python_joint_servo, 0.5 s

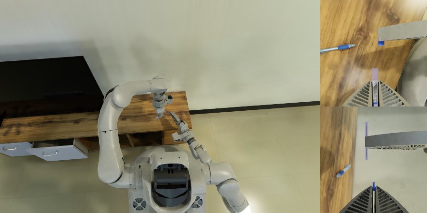R joints -79 -27 -16 -116 -76 1 -9, 500 -59 101, 89 45 -2, 2 1 100, 3. L joints -68 6 133 -84 -106 58 -18, 483 33 100, 1 1 -100, -93 -37 -1, 9. Camera -138 27 1264, 52 0 -86, -4 -100 -2
right.servo_j([-1.387, -0.471, -0.283, -2.025, -1.327, 0.022, -0.163])
right.gripper.move(0.003)
left.servo_j([-1.192, 0.100, 2.313, -1.464, -1.854, 1.010, -0.317])
left.gripper.move(0.009)

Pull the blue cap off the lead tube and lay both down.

right.servo_j([-1.409, -0.501, -0.246, -2.181, -1.289, -0.006, 0.124])
right.gripper.move(0.000)
left.servo_j([-1.209, 0.248, 2.427, -1.623, -1.564, 0.825, -0.463])
left.gripper.move(0.004)
